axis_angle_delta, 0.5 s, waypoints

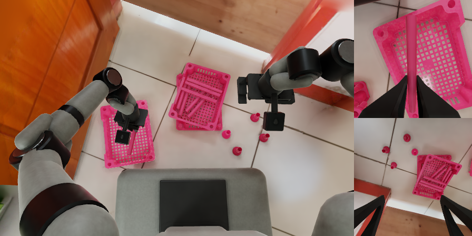R 361 -173 336, 2 1 -100, 2 100 1, 89. L 345 198 96, -29 1 -96, 20 98 -5, 15. Camera 121 57 942, 30 -2 -95, -1 -100 1

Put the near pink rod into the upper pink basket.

right gripper: 8.9
left position: 1.7 -1.0 2.7; rotation: -0.04 -0.09 1.00 9.0; gripper: 0.0
